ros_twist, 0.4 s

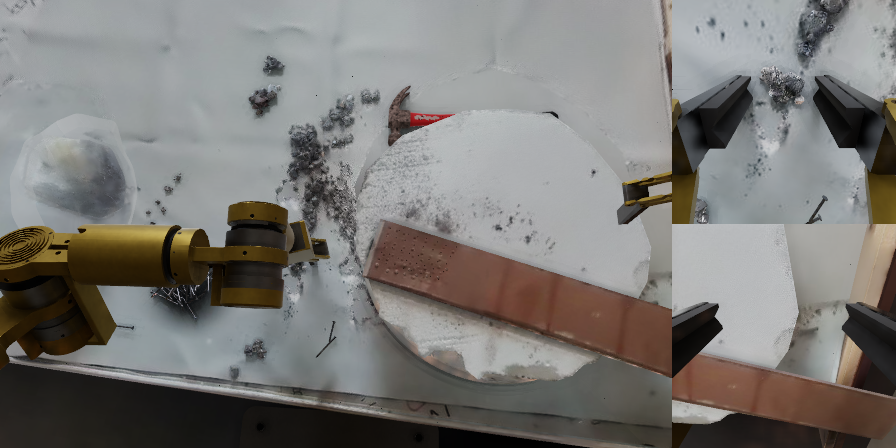R 432 -468 164, 0 1 -100, -1 -100 -1, 91. L 393 70 15, 17 4 -98, 28 -96 1, 52. Camera 123 -70 896, 36 8 -93, 6 -100 -6

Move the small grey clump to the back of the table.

right_twist: {linear: {x: 0.000, y: 0.000, z: 0.000}, angular: {x: 0.00, y: 0.00, z: 0.00}}
right_gripper: {position: 0.091}
left_twist: {linear: {x: 0.004, y: 0.000, z: 0.001}, angular: {x: 0.02, y: -0.01, z: 0.00}}
left_gripper: {position: 0.000}
